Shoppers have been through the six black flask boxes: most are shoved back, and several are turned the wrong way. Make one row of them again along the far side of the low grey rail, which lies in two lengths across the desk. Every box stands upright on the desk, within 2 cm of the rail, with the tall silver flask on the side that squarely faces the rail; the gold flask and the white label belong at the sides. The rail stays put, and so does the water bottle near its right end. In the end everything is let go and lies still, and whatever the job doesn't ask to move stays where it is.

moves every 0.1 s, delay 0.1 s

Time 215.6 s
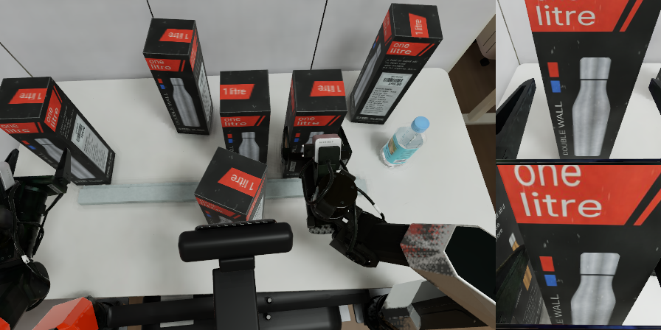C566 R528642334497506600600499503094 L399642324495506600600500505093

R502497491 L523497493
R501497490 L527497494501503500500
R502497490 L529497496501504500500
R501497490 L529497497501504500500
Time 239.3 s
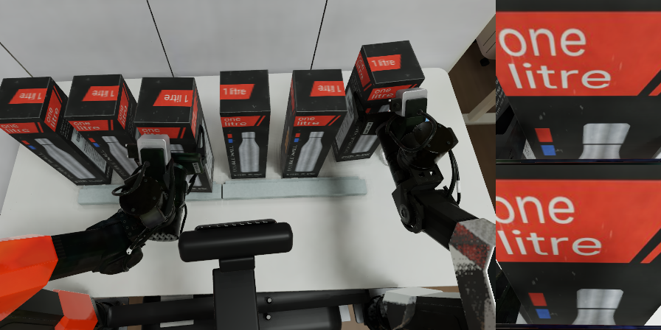C566 R560639350491508599600499509088 L464631333501505600600500499088

R492500481502505501490 L495506526499496501490
R495499481502506501490 L497507519
R495502488501503500490 L499512512
R496502496 L499516506
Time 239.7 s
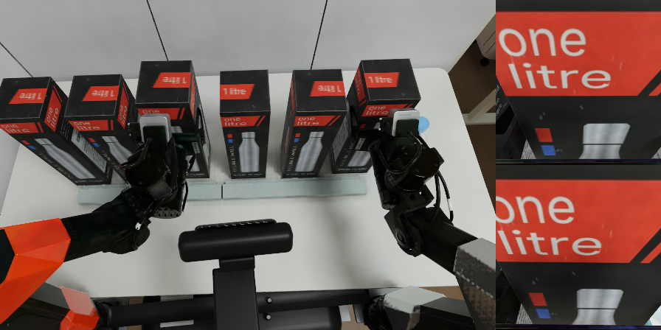C566 R558640343498507600600499502088 L463633340498505600600501502088

R499503500 L500518503
R500503501 L500517503
R500503501 L500513503
R500502502 L499511502
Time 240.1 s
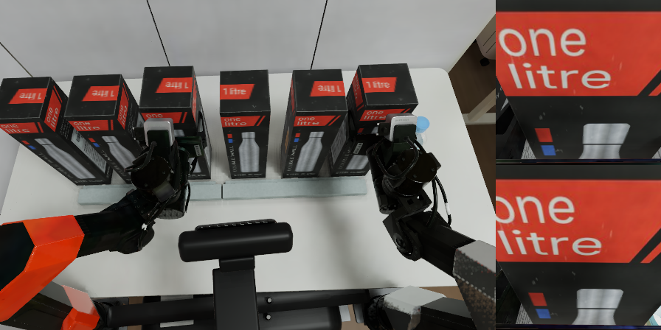C566 R558641343498507600600499502088 L463638341498506600600501502088

R500502502 L499511502
R500503501 L499510502
R500504501 L500510502
R500504501500501500514 L500507502500499500514
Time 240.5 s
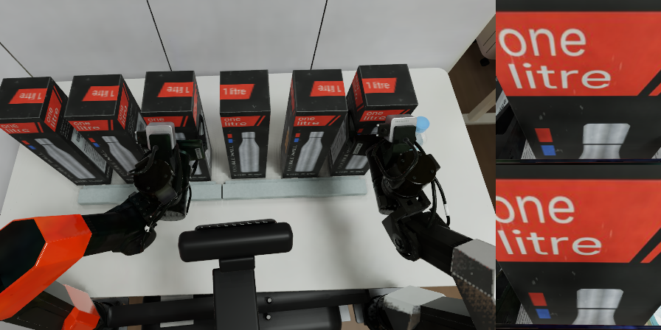C566 R558641343498506600600500502088 L463641341498505600600501502088

R500504502500501500507 L500505502499500500507
R499505502499500500506 L500506502499500501505
R499511501496500499500 L499509502498500503500
R499512501496500499500 L499511502497499504500
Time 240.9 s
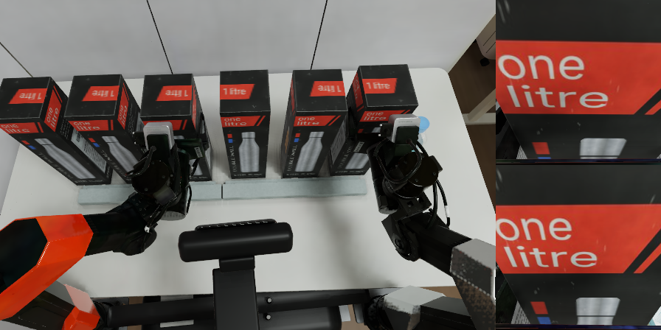C566 R558639343498502600600501502094 L463639341498503600600497502093

R499512501496500499500 L499511502497499504500
R499509501497500499500 L500509501498500503500
R499506501 L500506501
R500504500 L500504501
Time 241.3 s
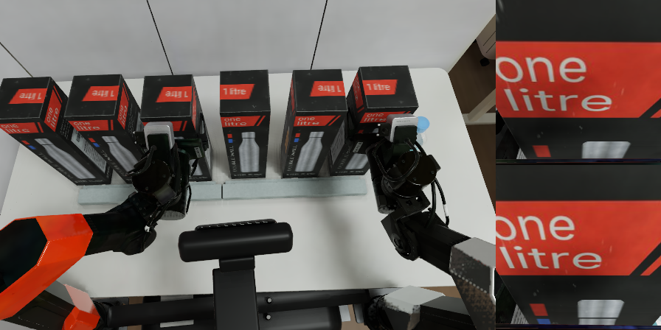C566 R558640343498504600600500502094 L463640341498504600600499502093

R500502500 L500503500
hold
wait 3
R500500496 L500500496
R500500491 L500500492
